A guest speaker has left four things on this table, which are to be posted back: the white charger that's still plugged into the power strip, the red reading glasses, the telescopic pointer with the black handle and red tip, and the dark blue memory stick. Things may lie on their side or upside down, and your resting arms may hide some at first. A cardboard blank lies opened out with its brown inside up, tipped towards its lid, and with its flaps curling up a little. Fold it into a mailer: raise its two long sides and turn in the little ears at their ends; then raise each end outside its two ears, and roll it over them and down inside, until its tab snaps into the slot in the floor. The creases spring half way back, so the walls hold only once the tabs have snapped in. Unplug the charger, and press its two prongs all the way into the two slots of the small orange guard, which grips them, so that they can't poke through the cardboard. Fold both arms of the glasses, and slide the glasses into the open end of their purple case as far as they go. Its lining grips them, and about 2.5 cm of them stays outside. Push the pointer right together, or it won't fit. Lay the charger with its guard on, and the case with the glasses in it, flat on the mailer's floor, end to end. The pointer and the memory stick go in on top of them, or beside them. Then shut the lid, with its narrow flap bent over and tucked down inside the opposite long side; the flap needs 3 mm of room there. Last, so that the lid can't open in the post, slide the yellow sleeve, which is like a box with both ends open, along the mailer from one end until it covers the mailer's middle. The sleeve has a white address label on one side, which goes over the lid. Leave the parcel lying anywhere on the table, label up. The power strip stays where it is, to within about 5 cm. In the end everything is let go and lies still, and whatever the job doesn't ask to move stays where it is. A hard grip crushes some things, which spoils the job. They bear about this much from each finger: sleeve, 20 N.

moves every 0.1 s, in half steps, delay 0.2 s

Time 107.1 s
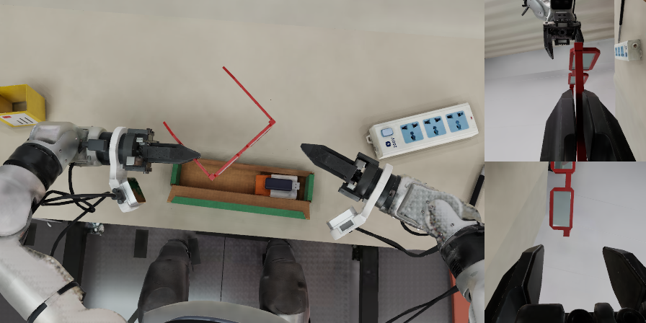C579 R522669288413509548481403484045e570634233 L487676284599492492509598517005e431648260

L513488494496504488495
L508488497499500492495e496512497
L506490499e496510497
L506490499
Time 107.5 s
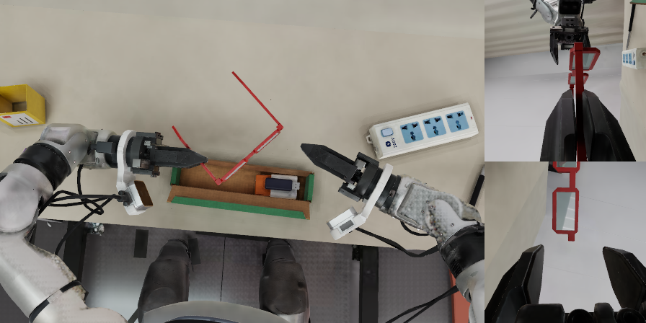C579 R522669288413509548481403484045e570634233 L489675283599486490515598514005e432649261

L506490499
L506492497
L504492497
L504494499
